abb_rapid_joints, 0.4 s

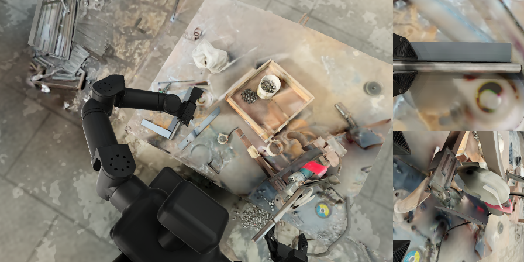R joints 61 -7 -45 -160 -29 41 28, 272 -335 231, 80 20 -56, 24 -97 1, 108. L joints -56 62 -87 -104 131 22 70, 367 322 19, 11 24 -97, 26 -94 -21, 19. Camera 133 33 1273, 17 14 -98, 66 -75 0
T_ROB_R: MoveAbsJ [61.3,-7.1,-45.1,-159.7,-28.7,41.3,27.9], vmax, fine, tool0;
T_ROB_R: g_MoveTo 108.0;
T_ROB_L: MoveAbsJ [-55.6,61.6,-87.1,-103.7,130.9,22.1,70.4], vmax, fine, tool0;
T_ROB_L: g_MoveTo 18.7;

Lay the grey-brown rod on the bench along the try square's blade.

T_ROB_L: MoveAbsJ [-55.7,62.1,-87.1,-103.6,130.8,22.3,70.2], vmax, fine, tool0;
T_ROB_L: g_MoveTo 17.6;
